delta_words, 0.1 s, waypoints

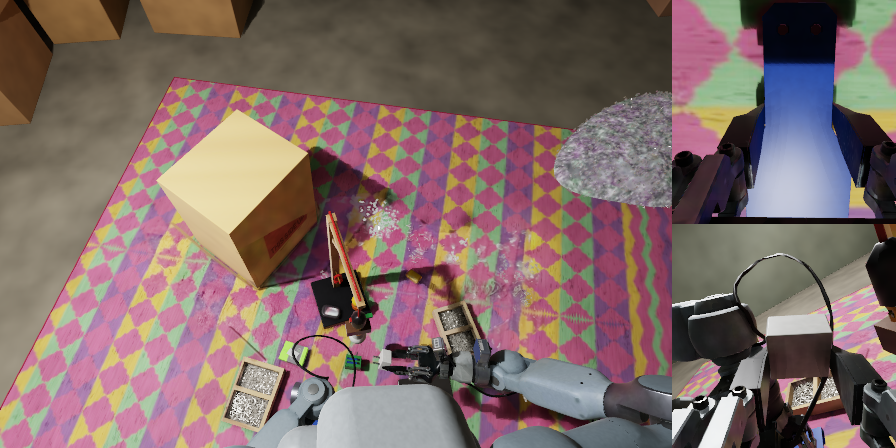R 101 1122 218, -100 3 9, 9 42 90, 38. L -35 1405 114, 13 99 -5, -19 -3 -98, 42. Camera 1476, -2 88 48, 100 2 0

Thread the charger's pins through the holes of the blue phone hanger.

R left 21 up 5 away 4 tipleft 1 close 38 L left 3 up 27 away 13 tipnear 1 ccw 2 tipright 5 close 42
